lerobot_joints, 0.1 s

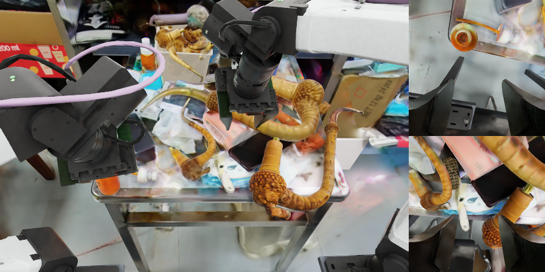R joints 46 98 86 -59 16 40, 268 -48 140, 40 2 -92, 6 -100 0, 56. L joints -44 51 47 -64 -27 -51, 158 208 130, 55 9 -83, 19 -98 2, 63. Camera -148 60 556, 67 -5 -74, -5 -100 3
{"right_j1.pos": 45.9, "right_j2.pos": 98.4, "right_j3.pos": 85.7, "right_j4.pos": -59.3, "right_j5.pos": 15.7, "right_j6.pos": 39.7, "right_grip.pos": 64, "left_j1.pos": -44.3, "left_j2.pos": 50.9, "left_j3.pos": 46.6, "left_j4.pos": -63.9, "left_j5.pos": -26.7, "left_j6.pos": -50.5, "left_grip.pos": 73}

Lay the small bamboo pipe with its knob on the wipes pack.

{"right_j1.pos": 47.6, "right_j2.pos": 103.1, "right_j3.pos": 87.4, "right_j4.pos": -54.6, "right_j5.pos": 13.2, "right_j6.pos": 32.2, "right_grip.pos": 64, "left_j1.pos": -44.5, "left_j2.pos": 51.2, "left_j3.pos": 47.5, "left_j4.pos": -66.6, "left_j5.pos": -28.8, "left_j6.pos": -52.2, "left_grip.pos": 73}
